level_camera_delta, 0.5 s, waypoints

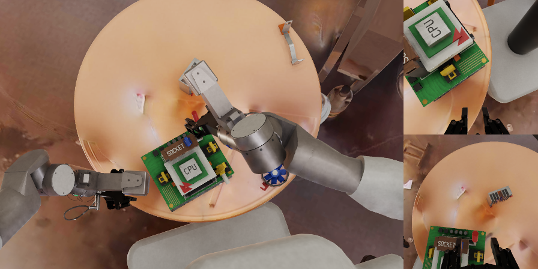R -3 1067 292, -39 83 40, 80 9 60, 46. L -161 1204 146, 50 87 -3, -6 0 -100, 21. Camera 1304, 0 97 23, 100 0 0

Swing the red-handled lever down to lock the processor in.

R497506501500501500479 L500500500500500500501
